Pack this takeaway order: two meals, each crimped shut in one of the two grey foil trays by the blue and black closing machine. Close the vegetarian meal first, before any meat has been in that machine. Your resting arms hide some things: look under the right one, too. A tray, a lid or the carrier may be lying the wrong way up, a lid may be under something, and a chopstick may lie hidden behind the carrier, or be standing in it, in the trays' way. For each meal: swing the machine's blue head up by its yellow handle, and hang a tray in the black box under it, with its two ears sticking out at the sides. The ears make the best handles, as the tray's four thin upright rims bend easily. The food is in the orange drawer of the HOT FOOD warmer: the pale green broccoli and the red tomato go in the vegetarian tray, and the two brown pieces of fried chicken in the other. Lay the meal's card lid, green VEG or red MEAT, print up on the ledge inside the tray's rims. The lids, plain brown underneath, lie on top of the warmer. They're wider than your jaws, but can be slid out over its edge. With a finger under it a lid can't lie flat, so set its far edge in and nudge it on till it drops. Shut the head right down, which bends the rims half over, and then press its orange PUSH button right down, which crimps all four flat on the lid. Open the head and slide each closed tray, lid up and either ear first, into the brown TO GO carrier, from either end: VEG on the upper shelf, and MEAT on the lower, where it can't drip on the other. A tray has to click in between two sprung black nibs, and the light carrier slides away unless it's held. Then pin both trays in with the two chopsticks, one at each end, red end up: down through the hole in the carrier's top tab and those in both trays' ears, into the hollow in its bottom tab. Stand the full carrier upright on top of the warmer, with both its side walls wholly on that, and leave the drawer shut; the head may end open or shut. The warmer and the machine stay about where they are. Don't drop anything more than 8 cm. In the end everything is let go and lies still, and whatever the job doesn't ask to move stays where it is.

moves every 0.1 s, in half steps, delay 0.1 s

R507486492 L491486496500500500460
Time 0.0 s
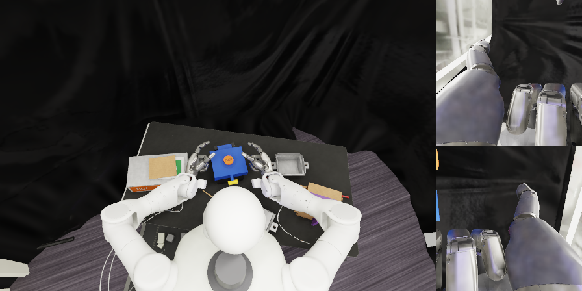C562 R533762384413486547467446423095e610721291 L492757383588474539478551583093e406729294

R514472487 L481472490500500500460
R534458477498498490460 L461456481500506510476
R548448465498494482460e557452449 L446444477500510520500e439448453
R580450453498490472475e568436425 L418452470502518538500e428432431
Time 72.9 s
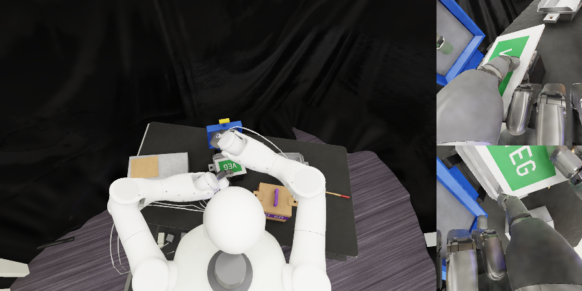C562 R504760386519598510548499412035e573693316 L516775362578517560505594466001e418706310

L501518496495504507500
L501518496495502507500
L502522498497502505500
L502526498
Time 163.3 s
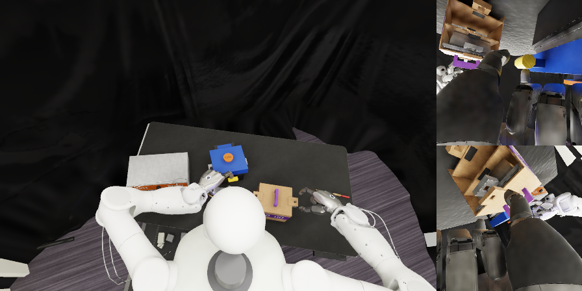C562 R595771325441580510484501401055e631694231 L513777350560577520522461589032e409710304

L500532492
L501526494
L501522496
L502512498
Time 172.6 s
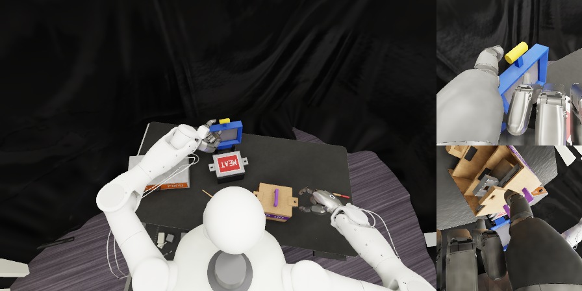C562 R595771325441580510484501401055e631694231 L498731398567502574537586465053e412704307

L460534457536532537500
L469542468538534537500
L476546472541534538500
L479546476541534538500e487474488
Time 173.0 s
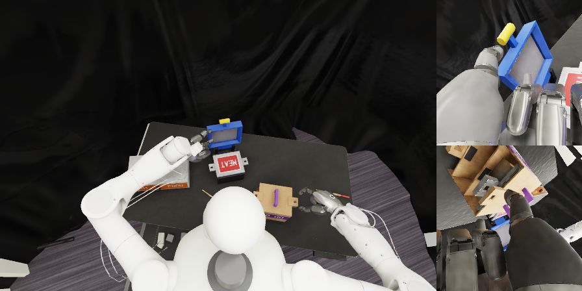C562 R595771325441580510484501401055e631694231 L490739390582504556505599486054e404699300

L481546479539534539500e494474493
L484544481541534538500
L484546481541534538500
L484544483539534539500
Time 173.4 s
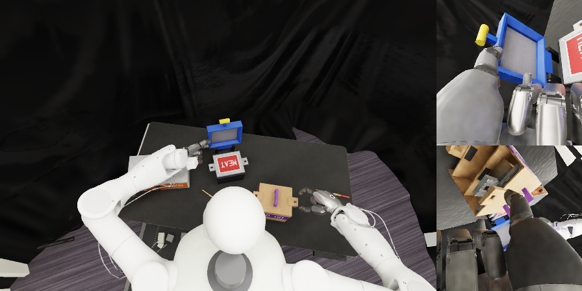C562 R595771325441580510484501401055e631694231 L486749385592516536476595519054e402695298

L486544482539534539500
L486544481541534538500
L486544481541534538500
L486544481541536538500
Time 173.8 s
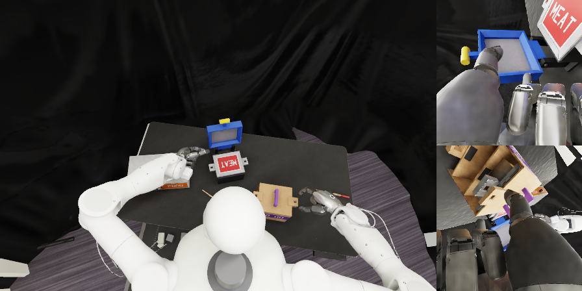C562 R595771325441580510484501401055e631694231 L482761381591538519459570558054e402694298

L486548481541536538500
L486548481539534539500
L490552482539534541500
L492554483541534540500
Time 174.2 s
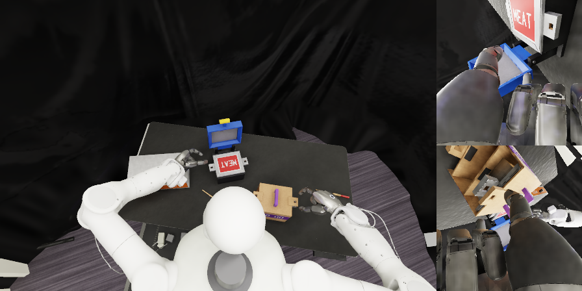C562 R595771325441580510484501401055e631694231 L480770377581557511461541583054e404693300

L505560487538534537500
L516566490536532533500
L524554497526524525500
L527542501516516517500
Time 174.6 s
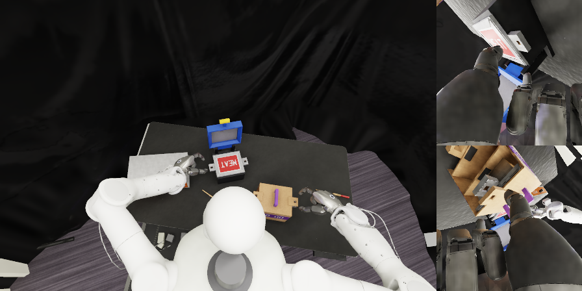C562 R595771325441580510484501401055e631694231 L481783375566574511476507597054e410694305

L516520501508506509500
L504506499
hold
hold
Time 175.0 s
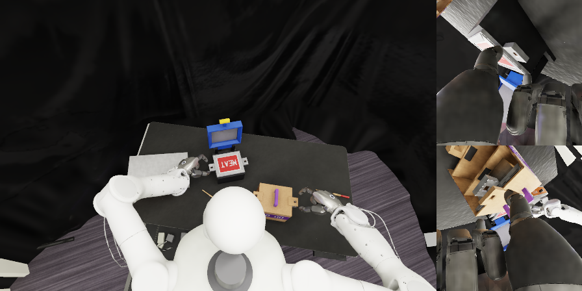C562 R595771325441580510484501401055e631694231 L484787375563577512480501598054e415696309

R490514502 L511512504502502500500
R480528504 L522524508
R476532503 L527528504
R478530503 L525528503
R488516502500500502460 L515516501500500498460
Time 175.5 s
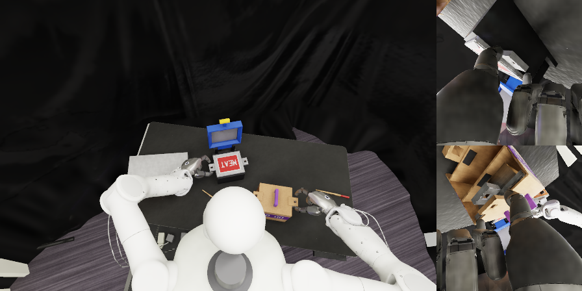C562 R591777325441580510485501401055e632694235 L487792376563577512481500598054e418700311

R498504500500500502460 L504502501500500498460
R500500500500500500466 L500498502500500500466
R498500500500500500466 L502498502500500500466
R500500500500500500466 L502500500500500500466
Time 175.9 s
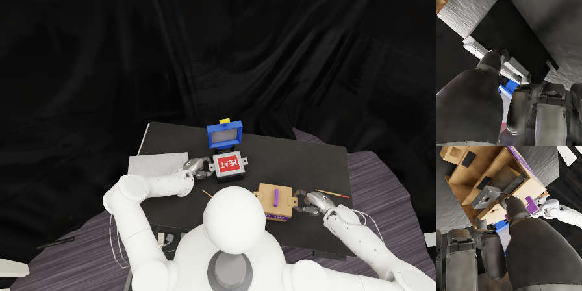C562 R590778325441580510484501401037e632695237 L489793376563577512481500598037e419701311

L500500500
hold
L500484500
L500470500
L500446502
L498430502
